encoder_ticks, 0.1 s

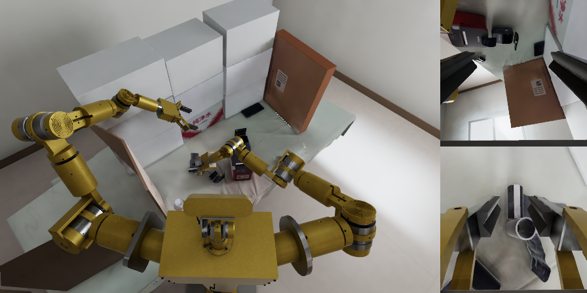R joints -34 104 52 -40 33 63 -54, 468 162 54, 22 50 -84, 94 12 32, 38. L joints -69 74 94 -100 -32 -37 93, 562 139 382, 35 -56 -75, 92 35 17, 90. Camera -193 -15 1255, 56 2 -83, 2 -100 -1
1665,3230,2636,1591,2425,2765,1436,38,1263,2886,3119,912,1684,1630,3105,90

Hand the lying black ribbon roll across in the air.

1665,3234,2641,1606,2426,2755,1421,38,1263,2886,3119,912,1684,1630,3105,91
